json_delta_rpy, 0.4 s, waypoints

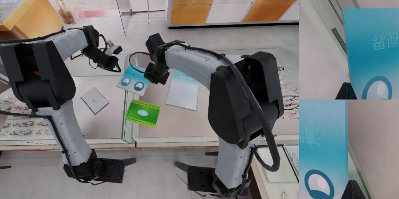R 404 37 42, 18 28 -94, -29 -90 -33, 0. L 466 222 39, 16 -43 -89, -41 -85 33, 0. Camera 67 3 541, 42 7 -90, 8 -100 -4

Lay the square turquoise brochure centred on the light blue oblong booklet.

{"right": {"position": {"x": -2.2, "y": 1.4, "z": -10.9}, "rotation": {"roll": 0.2, "pitch": 0.0, "yaw": 0.0}}, "left": {"position": {"x": 0.7, "y": 0.6, "z": -5.3}, "rotation": {"roll": 0.2, "pitch": -0.8, "yaw": 0.4}}}
